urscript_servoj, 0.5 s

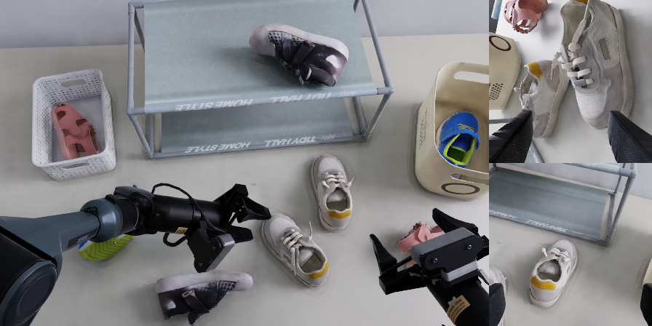R joints 19 27 -11 4 18 -9, 200 -240 205, 84 25 -48, 34 -94 9, 100. L joints -30 102 -40 81 -46 34, 242 -6 104, 6 -84 -54, -36 48 -80, 60. Camera 9 8 855, 43 0 -90, 0 -100 0
servoj([0.3296, 0.4658, -0.1841, 0.0731, 0.3197, -0.1622]) # right
rq_move(0) # right
servoj([-0.5263, 1.7724, -0.7067, 1.4110, -0.7974, 0.6006]) # left
rq_move(103) # left

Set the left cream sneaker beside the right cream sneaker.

servoj([0.5332, 0.8579, -0.3340, 0.0106, 0.4381, -0.0714]) # right
servoj([-0.7676, 1.4373, -0.4950, 1.0525, -0.3374, 0.3807]) # left
rq_move(101) # left
